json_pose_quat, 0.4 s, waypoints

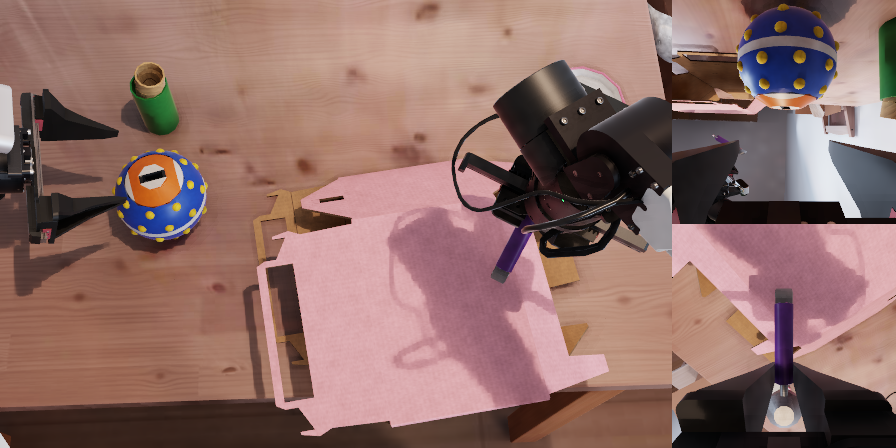R 287 -171 193, 25 -1 -97, 48 87 11, 16. L 385 248 140, 15 -91 -38, 99 17 -3, 80. Camera -2 29 885, 39 -2 -92, -4 -100 0
{"right": {"position": [0.287, -0.171, 0.193], "rotation": [0.125, 0.252, 0.959, 0.025], "gripper": 0.016}, "left": {"position": [0.385, 0.248, 0.140], "rotation": [0.418, 0.530, 0.640, -0.368], "gripper": 0.080}}

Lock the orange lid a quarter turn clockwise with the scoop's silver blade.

{"right": {"position": [0.261, -0.261, 0.190], "rotation": [-0.008, 0.315, 0.948, 0.045], "gripper": 0.000}, "left": {"rotation": [0.418, 0.530, 0.640, -0.367], "gripper": 0.078}}
